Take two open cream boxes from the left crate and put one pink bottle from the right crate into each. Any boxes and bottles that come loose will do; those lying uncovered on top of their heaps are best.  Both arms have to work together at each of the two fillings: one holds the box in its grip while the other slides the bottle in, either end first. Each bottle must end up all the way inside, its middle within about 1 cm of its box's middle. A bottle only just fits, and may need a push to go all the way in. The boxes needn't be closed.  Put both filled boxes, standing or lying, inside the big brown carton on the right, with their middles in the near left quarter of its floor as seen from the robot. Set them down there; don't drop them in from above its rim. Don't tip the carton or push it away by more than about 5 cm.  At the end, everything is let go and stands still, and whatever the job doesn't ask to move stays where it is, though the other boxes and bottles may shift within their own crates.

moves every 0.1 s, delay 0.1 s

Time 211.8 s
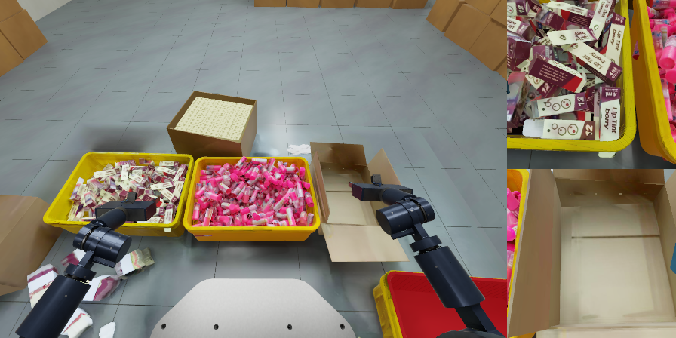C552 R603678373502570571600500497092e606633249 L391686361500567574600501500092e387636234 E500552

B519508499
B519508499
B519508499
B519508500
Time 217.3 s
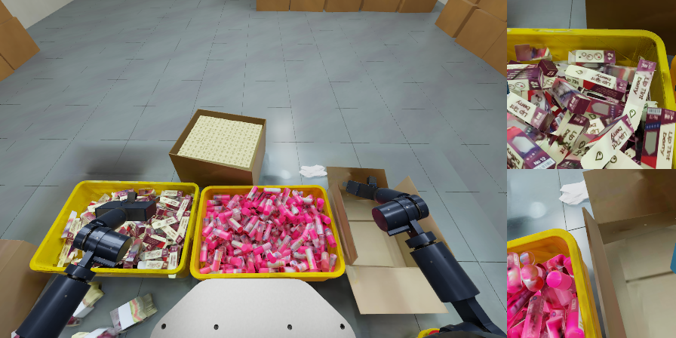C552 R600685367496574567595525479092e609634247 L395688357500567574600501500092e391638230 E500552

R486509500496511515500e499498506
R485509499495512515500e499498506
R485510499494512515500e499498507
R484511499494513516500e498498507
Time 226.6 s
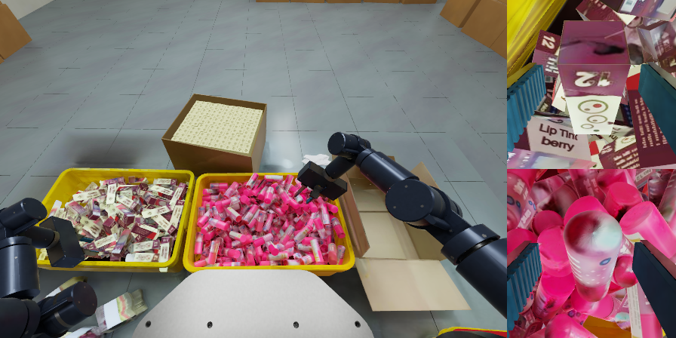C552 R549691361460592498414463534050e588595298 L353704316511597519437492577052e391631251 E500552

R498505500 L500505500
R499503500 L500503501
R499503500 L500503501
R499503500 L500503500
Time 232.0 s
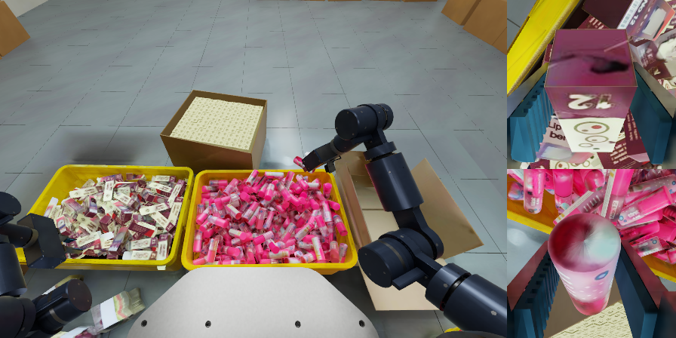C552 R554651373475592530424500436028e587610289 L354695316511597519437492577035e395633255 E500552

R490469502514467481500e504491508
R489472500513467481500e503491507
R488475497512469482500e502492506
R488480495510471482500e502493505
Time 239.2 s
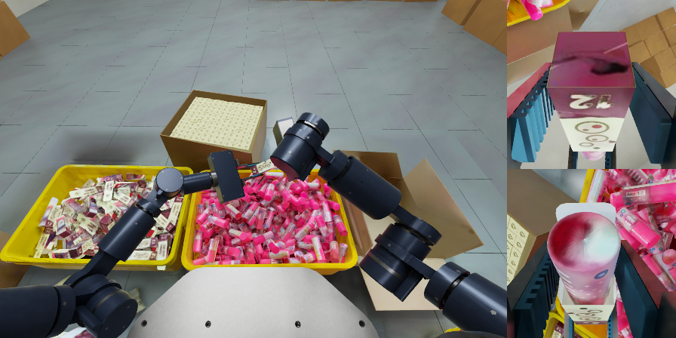C552 R530642369493587548528548417044e582603291 L513655370585528544470456585035e422628271 E500552

R500501500500500500514
hold
hold
hold
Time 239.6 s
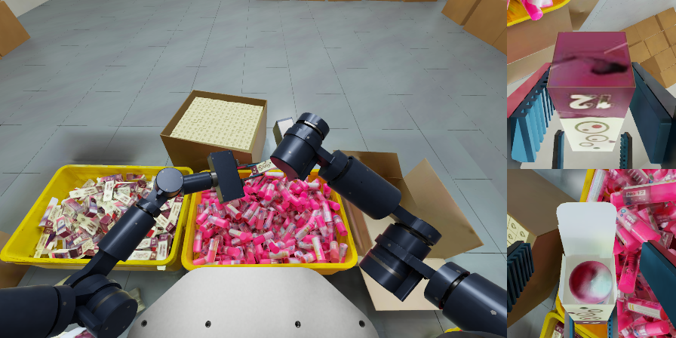C552 R530642369493587548528548417058e582603291 L513655370585528544470456585035e422628271 E500552

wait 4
R495508500497496505500e505504500
R483520499491488516500e515509500
R476520500489484526500e522513500
R483509502494490522500e518511499
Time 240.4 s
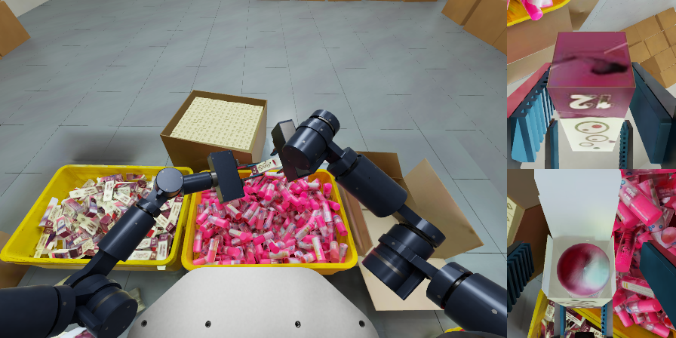C552 R523647369467587536531546417058e586605291 L513655370585528544470456585035e422628271 E500552

R493502502498497509500e508505499
hold
hold
hold
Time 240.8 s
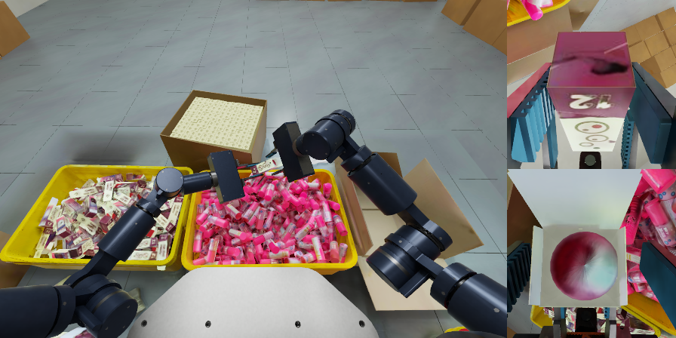C552 R522648370459585533529546416058e589607291 L513655370585528544470456585035e422628271 E500552

hold
R500500500500500500495
R500500500500500500495
R500501500500500500490
R500501500500500500490
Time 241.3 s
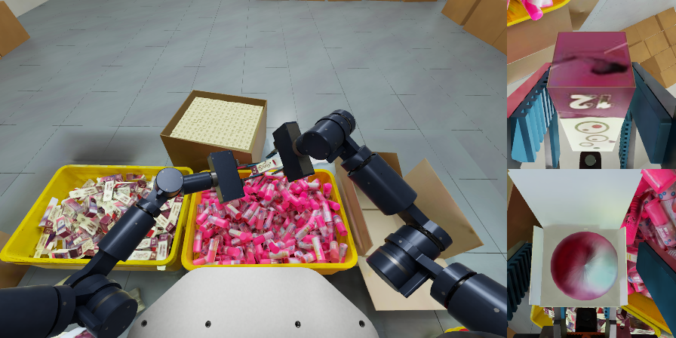C552 R522648370459585533529546416051e589607291 L513655370585528544470456585035e422628271 E500552

R500500500500500500490
R501500500500500500490
R500501500500500500490
R500501500500500500490
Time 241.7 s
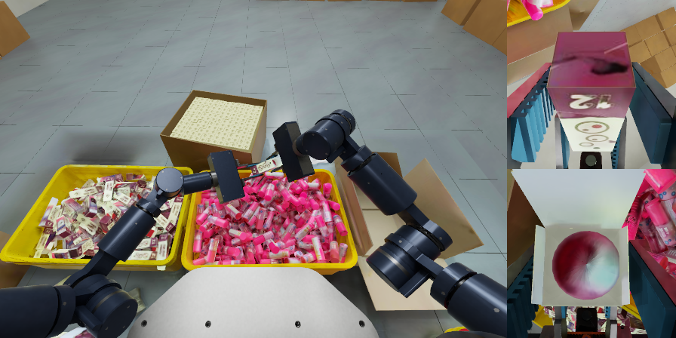C552 R522648370459585533529546416035e589607291 L513655370585528544471455584035e422628271 E500552

R500500500500500500490
R500500500500500500495
R500501500500500500495
R500501500500500500495
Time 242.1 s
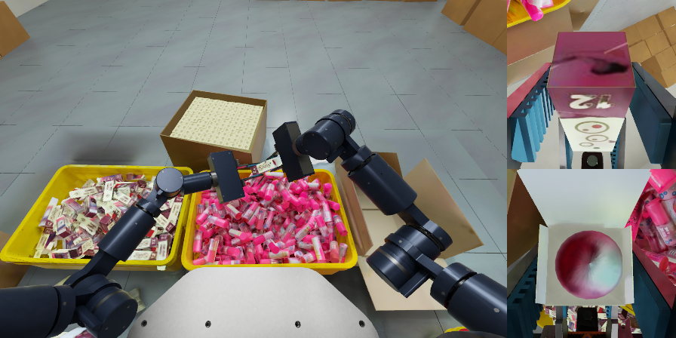C552 R522648370459585533529546416035e589607291 L513655370585528544471455584035e422628271 E500552

R500500500500500500505
hold
hold
L500500500500500500525
L500500500500500500525
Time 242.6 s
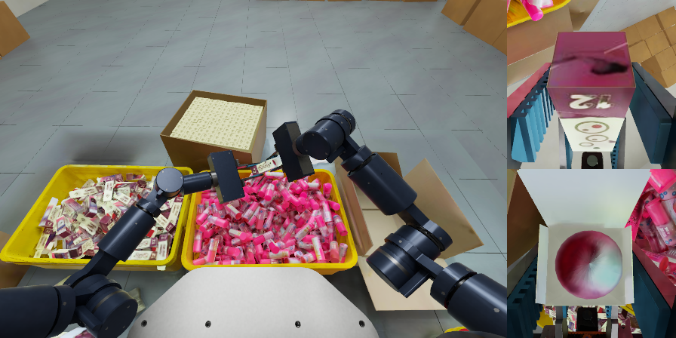C552 R522648370459585533529546416035e589607291 L513655370585528544471455585042e422628271 E500552

L500501499501500500510
hold
hold
hold
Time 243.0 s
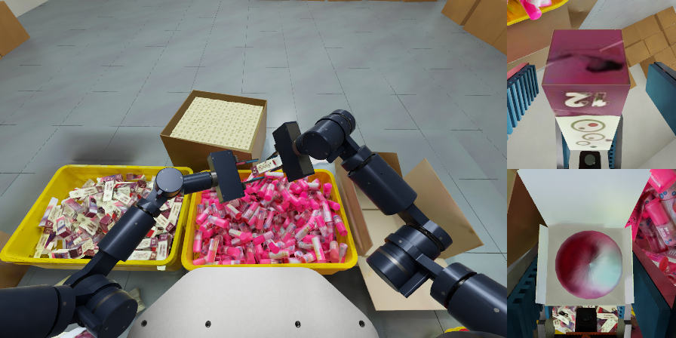C552 R522648370459585533529546416035e590608291 L513654370585528545470455584060e422628271 E500552

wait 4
R505502501e503503499
R518504506503499498500e512506499
R536507511506497496500e524510498
R554511513508495493500e535513496
R570514513509494490500e544514493
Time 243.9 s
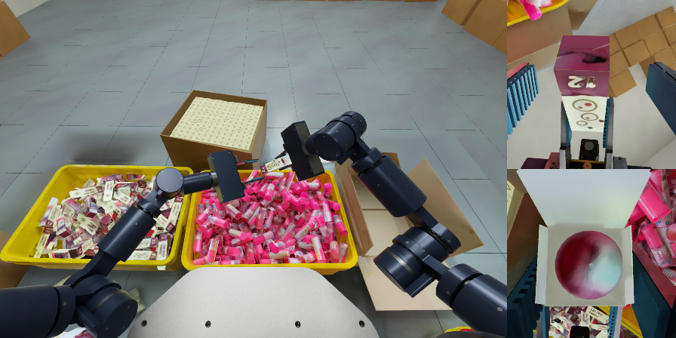C552 R532650373462585537535550421035e597610290 L513654370585527545470455584060e422628271 E500552

R581515510510492488500e551515488
R590514505511490485500e558514483
R596513498511489482500e563510477
R596510489510487480500e563506472
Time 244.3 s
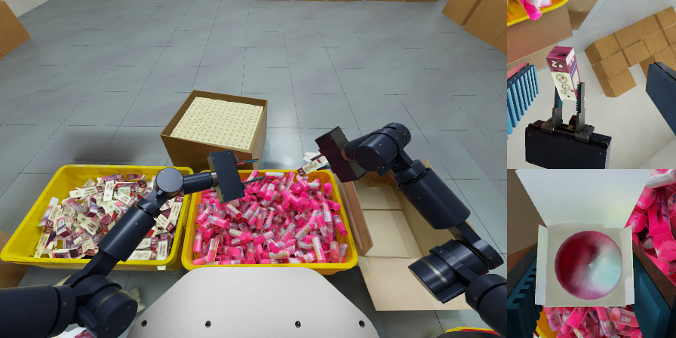C552 R573656376475585547560552439035e622615282 L513654370585527545470455584060e422628271 E500552

R597507482508486478500e563501468
R589503476507484478500e560495465
R581499472505483478500e556490463
R573497469503484477500e550485464
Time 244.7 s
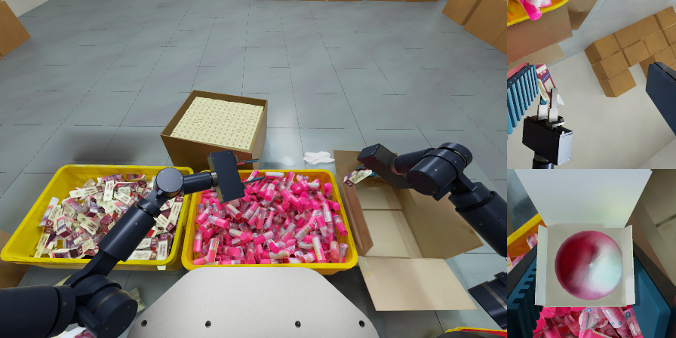C552 R607657367489585552585536460035e645615270 L513654370585527545470455584060e422628271 E500552

R560495468502485479500e543483466
R550494470501486482500e536482469
R539494475500488485500e528483474
R527496481499491489500e519486482
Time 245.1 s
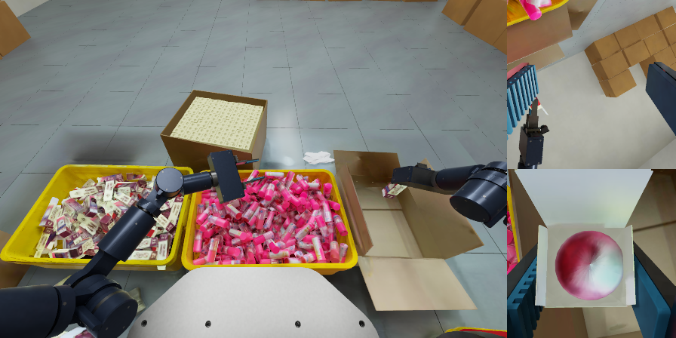C552 R632654353503585553599506485035e663607256 L513654370585527545470455584060e422628271 E500552

R516498488499495493500e511492489
R505500496e504497496
hold
hold
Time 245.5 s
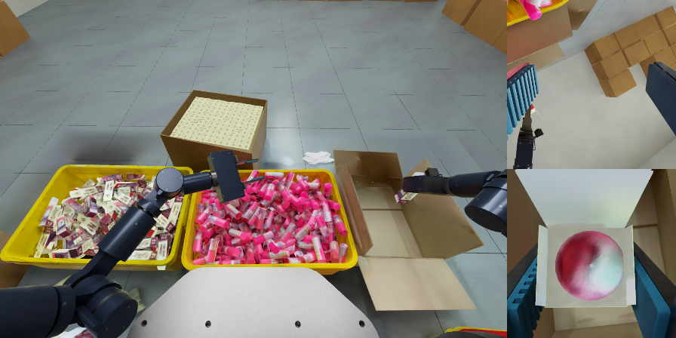C552 R636653350505585552599500490035e667605253 L513654370585527545470455584060e422628271 E500552

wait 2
R500503502e500501499
R501513507501501501500e497505500
R502526512501503502500e493510500
R502538516501504503500e489513501
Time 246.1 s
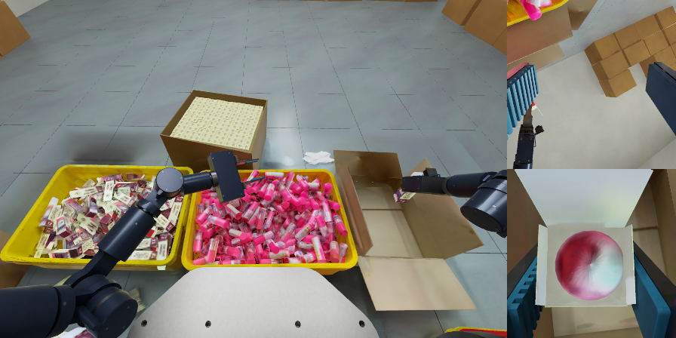C552 R637659353506584553599501487035e665607253 L513654370585527545470455584060e422628271 E500552

R503548517501504502500e486516501
R504558514500503501500e483518501
R502564510501502501500e481519500
R501567504e480520498
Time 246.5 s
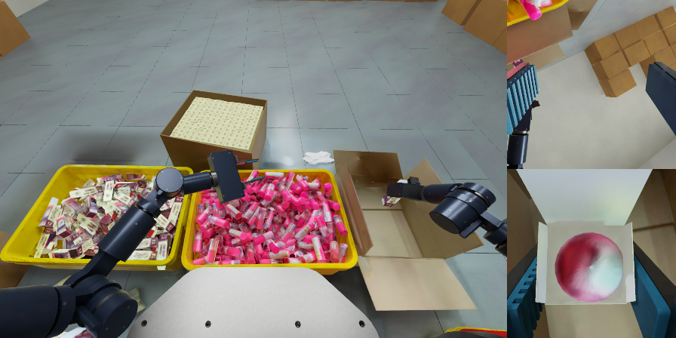C552 R639683360506584554598504482035e658613253 L513654370585527545470455584060e422628271 E500552

R500569497500499499500e479520498
R498566491499498498500e478518498
R496561486499497498500e479517497
R493554483499496499500e482514496
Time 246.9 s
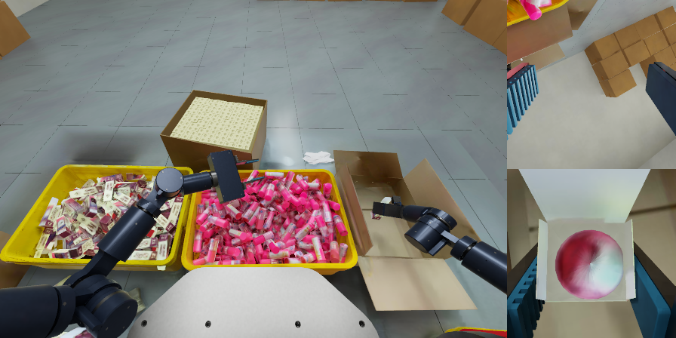C552 R639711357507584554599502485035e650621252 L513654370585527545470455584060e422628271 E500552

R493544483498496499500e485511496
R494533485499497499500e488509497
R495519491500498500500e493505497
R498507497e497502499
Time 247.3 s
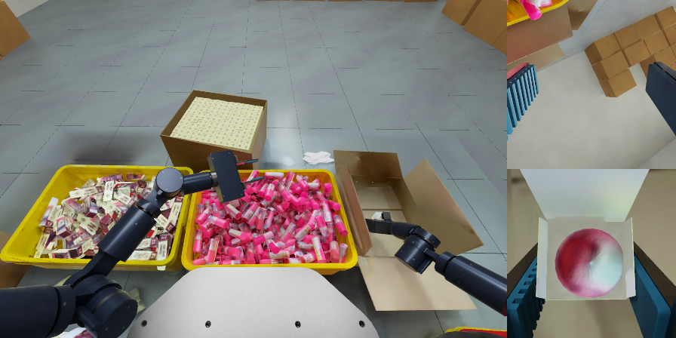C552 R636726350505585553599500489035e645625250 L513654370585527545470455584060e422628271 E500552

hold
hold
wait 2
R500506500e497502502
R500517500e489505506
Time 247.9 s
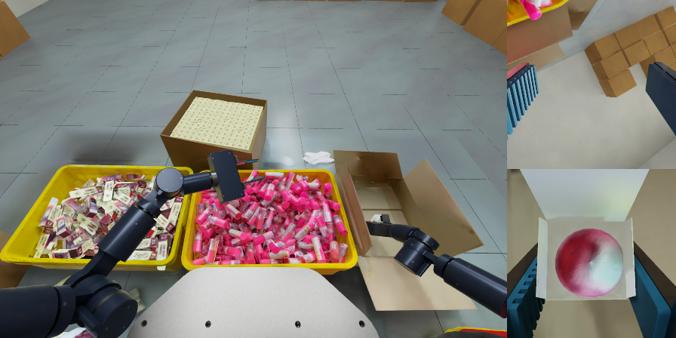C552 R637727350505585553599500489035e644625250 L513654370585527545470455584060e422628271 E500552

R500518500e488505506
R499509499e494503503
hold
hold
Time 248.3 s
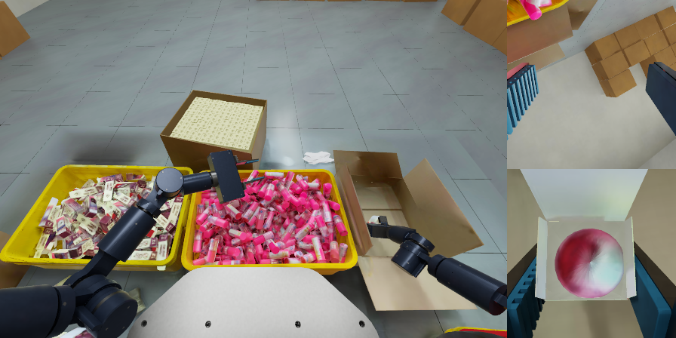C552 R637731351505584553599500490035e641626252 L513654370585527545470455584060e422628271 E500552

hold
hold
R500500500499500500524
R500500500500500500524
R500501499500500500509
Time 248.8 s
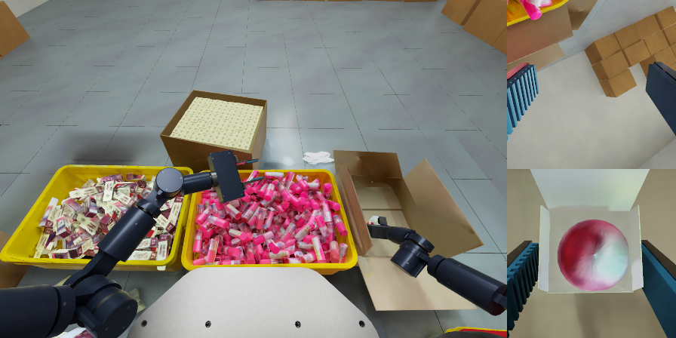C552 R636731350505585553599501490059e641626252 L513654370585527545470455584060e422628271 E500552

hold
hold
hold
hold
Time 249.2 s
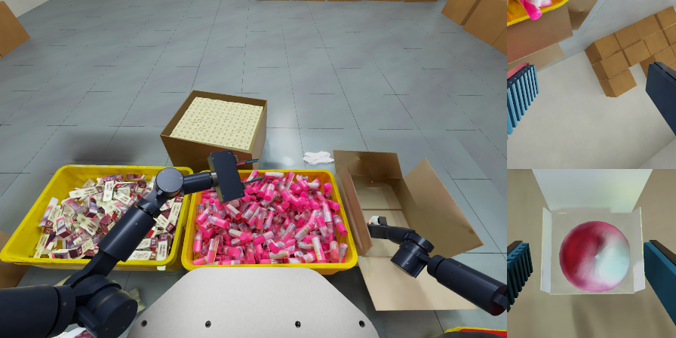C552 R636732350505585552599501490059e642626252 L513654370585527545470455584060e422628271 E500552

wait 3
R501496501e503499499
R501486502e510496496
R501475502e517493493
R502469500e520491491
R501470498e519491491
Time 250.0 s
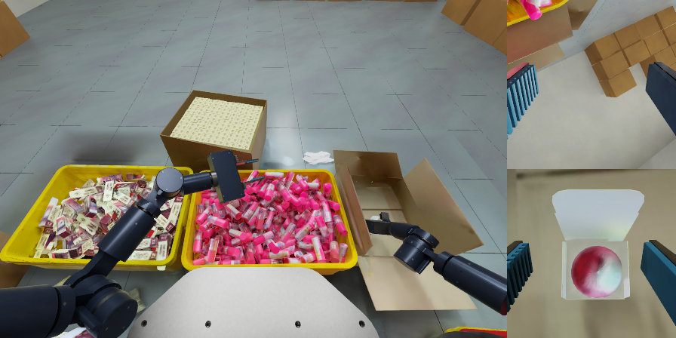C552 R636721351505585553599501490059e646624250 L513654370585527545470455584060e422628271 E500552

R501481498e512494494
R501493499e505498498
hold
hold
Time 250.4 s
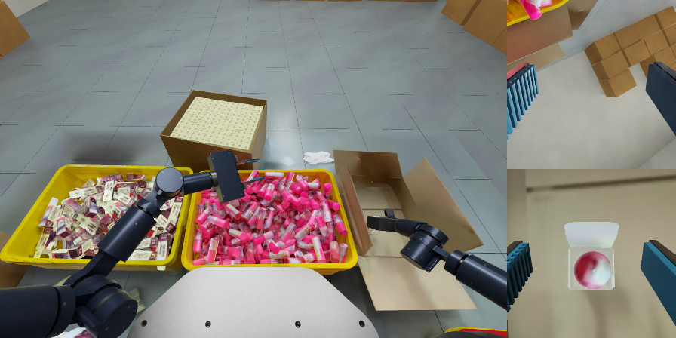C552 R636716351505585553599501490059e650622249 L513654370585527545470455584060e422628271 E500552

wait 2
R500490508501502501500e501499503
R499464529505508504500e502496511
R497430551509514508500e503492520
R496401562512517512500e505487526
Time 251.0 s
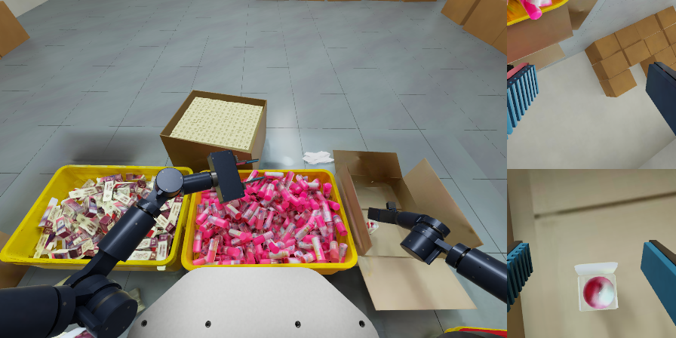C552 R635701362506582558597508478059e651619253 L513654370585527545470455584060e422628271 E500552

R496384560513518515500e506484529
R496380547513517515500e505482529
R496387532512514514500e505483525
R497410519510509511500e504486519
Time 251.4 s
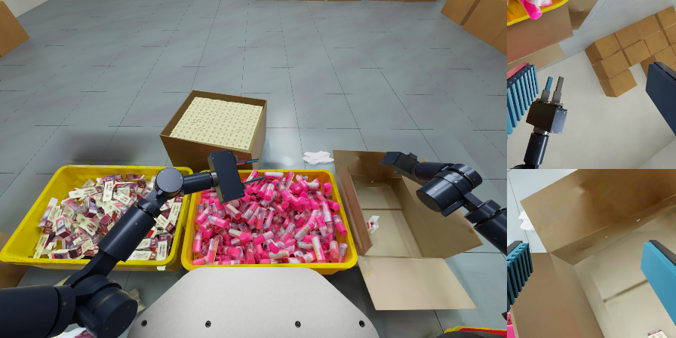C552 R633651382505571570584535459059e653613264 L513654370585527545470455584060e422628271 E500552

R498445509506505507500e502491512
R499480502502502502500e501496505
R500497500
hold
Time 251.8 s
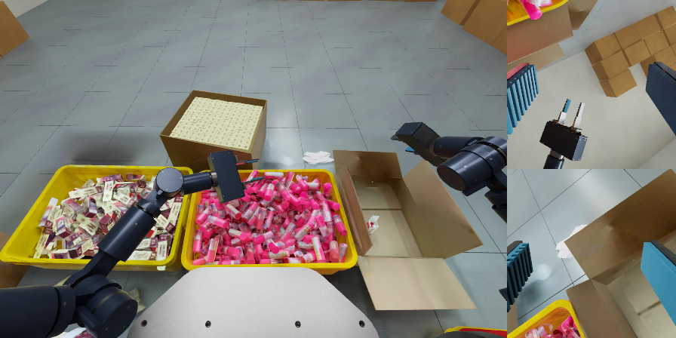C552 R633637385505567574580542457059e653611268 L513654370585527545470455584060e422628271 E500552

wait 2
R489512496497500501500e495504502
R461541483490501504500e480513506
R427570464482502507500e462524507
R402583444477503507500e446530507
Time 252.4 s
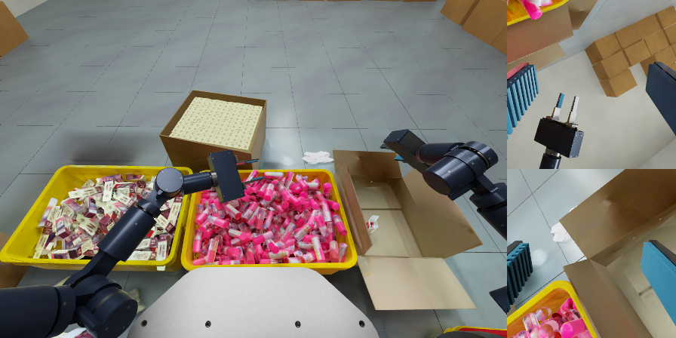C552 R621649379503575566577540451059e647614269 L513654370585527545470455584060e422628271 E500552

R390578427476503506500e436531502
R389562418478503504500e431528497
R405542420481503501500e435521493
R427523434486502500500e448513491
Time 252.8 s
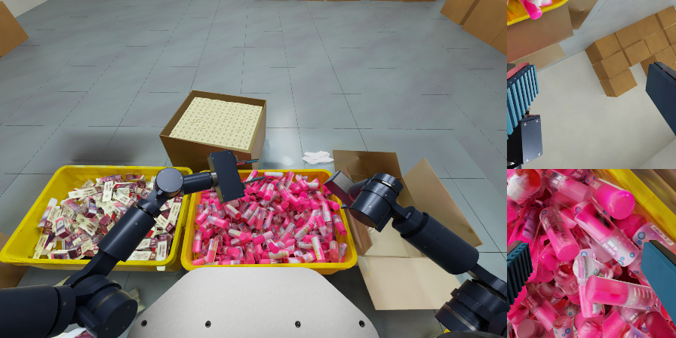C552 R577679347500593537571526434059e622625270 L513654370585527545470455584060e422628271 E500552

R456510459493501500500e468507493
R484503485e488503497
R497501498
hold
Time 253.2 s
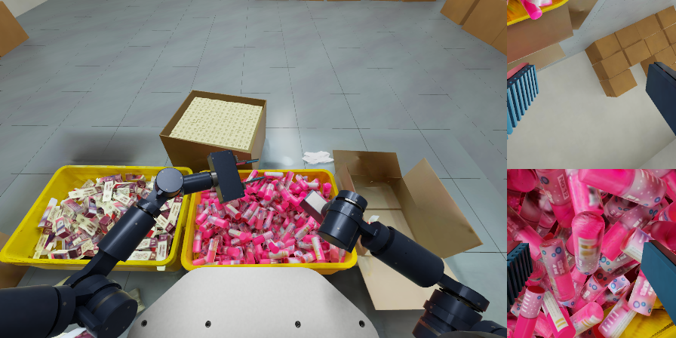C552 R561683333500596528570520431059e609629267 L513654370585527545470455584060e422628271 E500552

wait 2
L495502501501501503500e497500502
L482507501505505509500e486499506
L463513501511510516500e472498511
L444516502515514522500e460496515
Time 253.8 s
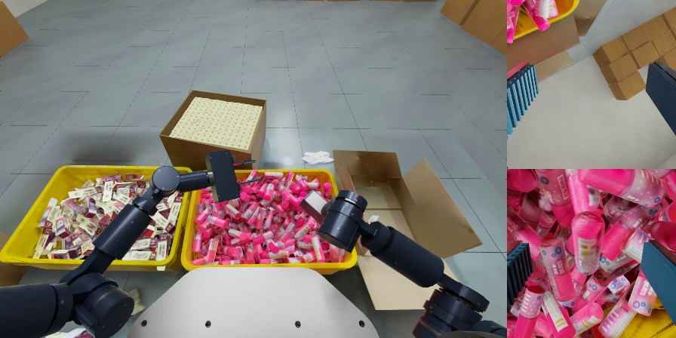C552 R561683333500596528570520431059e609629267 L507657370585533542480448583060e417627273 E500552

L425518502518517528500e450491518
L407517502519521533500e442485519
L392512500517523535500e438477519
L381504498515523536500e436472515
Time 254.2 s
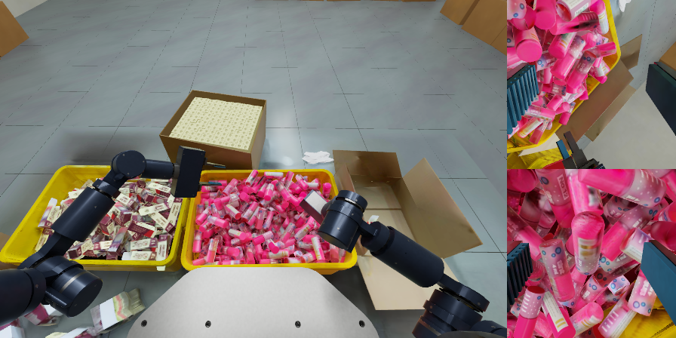C552 R561683333500596528570520431059e609629267 L466665370572563529538429559060e392620280 E500552

L374495494512523537500e437466511
L370485489509522536500e440462506
L378478485505519533500e447462501
L391473482502516529500e455463498
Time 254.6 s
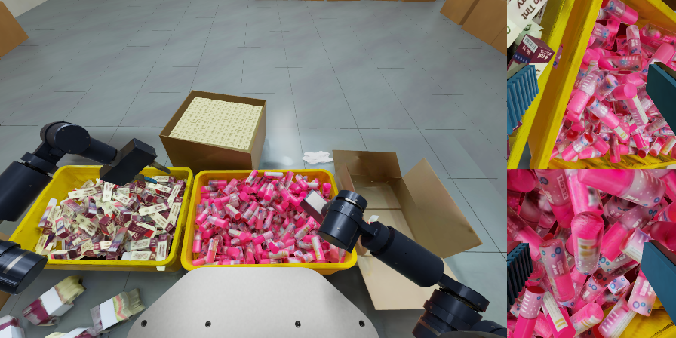C552 R561683333500596528570520431059e609629267 L419661366543588522582452531060e370608284 E500552

L410472480499513523500e464467496
L433476483498509517500e474475496
L462485490499505509500e486486497
L486495497500502503500e494495498
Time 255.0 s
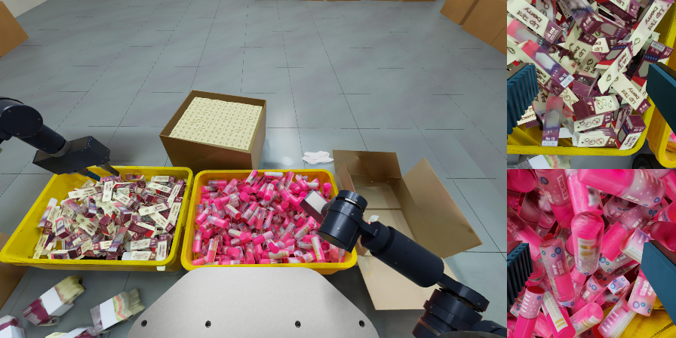C552 R561683333500596528570520431059e609629267 L384650359517597516597481515060e356595283 E500552

L498500500
hold
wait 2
L496511498498502503500e503504502
L488537491493507510500e513511505
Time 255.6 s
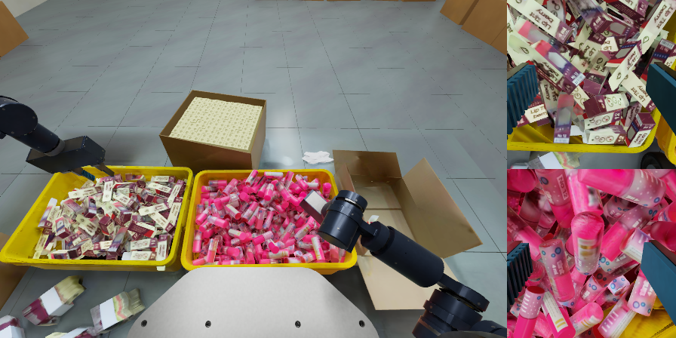C552 R561683333500596528570520431059e609629267 L381651359514598515598484513060e357596283 E500552

L479562481487513516500e524520509
L474573471483518521500e532525510
L475567466481521522500e534524509
L479551468482520518500e531520507
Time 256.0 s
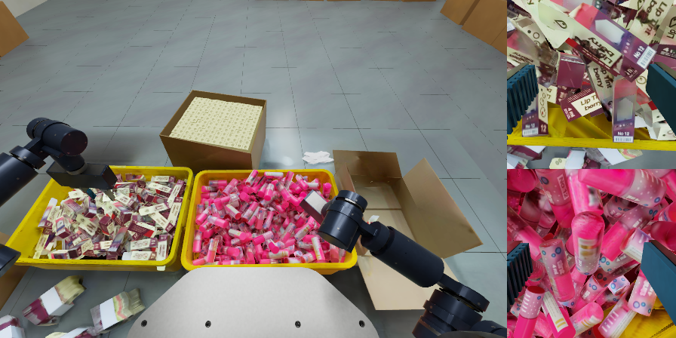C552 R561683333500596528570520431059e609629267 L371679347485598491598514486060e366603286 E500552

L488527480489514511500e520512503
L496510492496505504500e507505501
L500502498
hold
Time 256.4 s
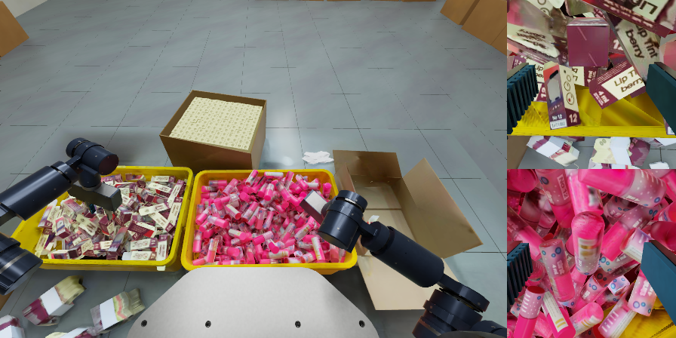C552 R561683333500596528570520431059e609629267 L368687342474595484594521473060e373607287 E500552

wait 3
R500506501500500500495 L499504501500500500495
R500512502500500501495 L498508501500500500495
R499514502500501501492 L498509501500500500492
R499514503501501501493 L498509501500500500493
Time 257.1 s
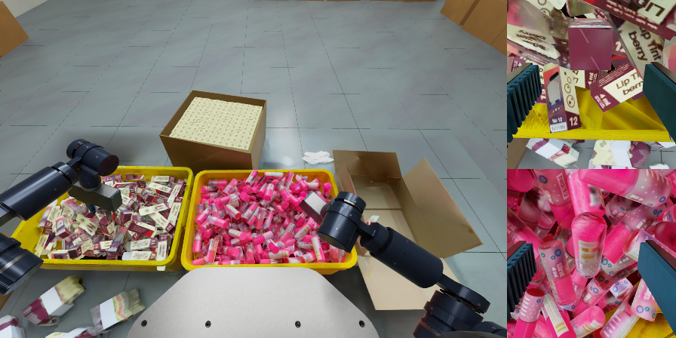C552 R561687334500596528569520431051e610629266 L367689342474595484594521473052e373607287 E500552

R499508502 L499505500
R500508501 L499505500
R499511501500501500500 L498507501
R499511502 L498507501
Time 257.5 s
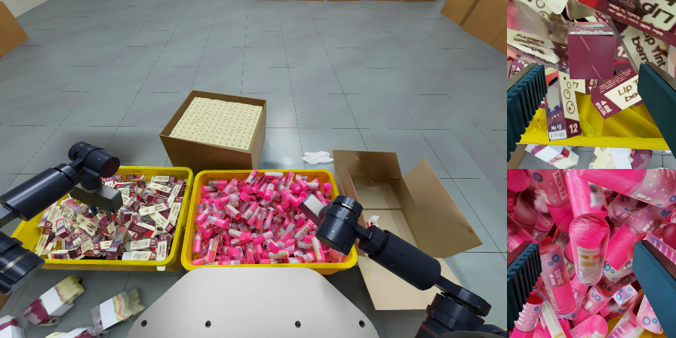C552 R560690335499596529569521431049e610629265 L366692342474595484594521473050e373607288 E500552

R499510502500501501500 L499506500
R499509501 L499506500
R499507501 L499505501
R499506501 L499505501
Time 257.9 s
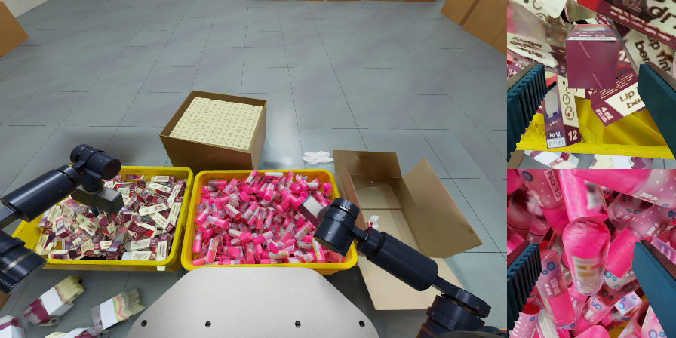C552 R560695335499596529568522430049e610630265 L366694342474595484594521473050e374608288 E500552

R499506501 L499506500
R500506501 L499506500
R500506501 L499506500
R499505501 L499505500
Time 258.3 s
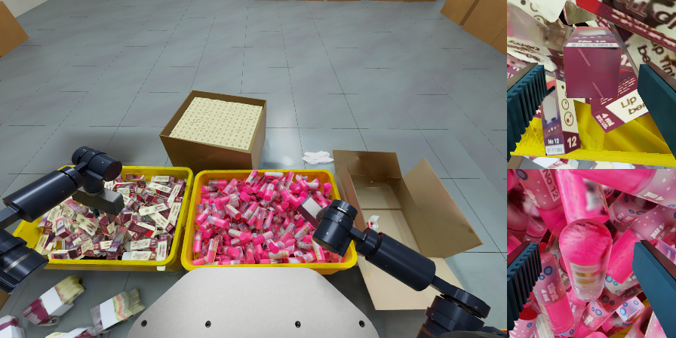C552 R560697336499596529568522430049e609630265 L365697342474595484594521473050e375608288 E500552

R499504501 L499504500
R499504501 L499504499
R500504501 L499504500
R500504501 L499504500
